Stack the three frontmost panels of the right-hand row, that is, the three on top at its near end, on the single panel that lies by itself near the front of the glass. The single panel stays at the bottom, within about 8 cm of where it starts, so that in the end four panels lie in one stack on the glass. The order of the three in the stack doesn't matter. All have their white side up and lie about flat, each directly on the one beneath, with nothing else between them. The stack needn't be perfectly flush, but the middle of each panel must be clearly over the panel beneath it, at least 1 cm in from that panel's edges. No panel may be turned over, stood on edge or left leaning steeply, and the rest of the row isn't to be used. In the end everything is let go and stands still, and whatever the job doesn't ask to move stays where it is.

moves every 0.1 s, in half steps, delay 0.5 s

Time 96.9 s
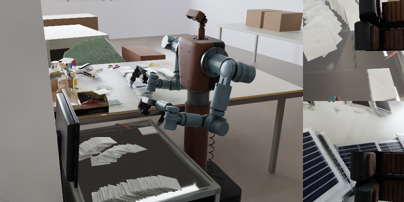C520 R472673814447583483484470406144e538674800 L501681666477595478430499572135e574673637

L505484484
L500496496
hold
hold
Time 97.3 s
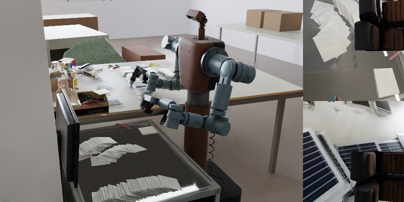C520 R472673814447583483484470406144e538674800 L504675656477595479430499572135e573671631

hold
hold
hold
hold
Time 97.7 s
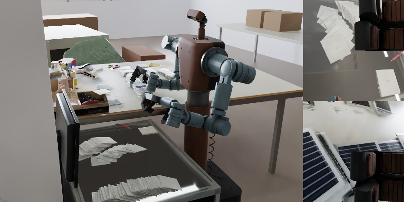C520 R472673814447583483484470406144e538674800 L505672653477595478430499571135e572670628

hold
hold
hold
hold
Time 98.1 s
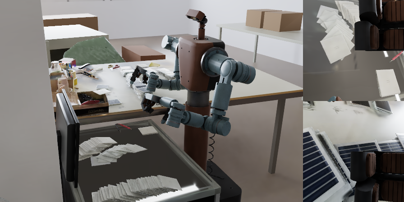C520 R472673814447583483484470406144e538674800 L505672653477595478430499571135e572670628

hold
hold
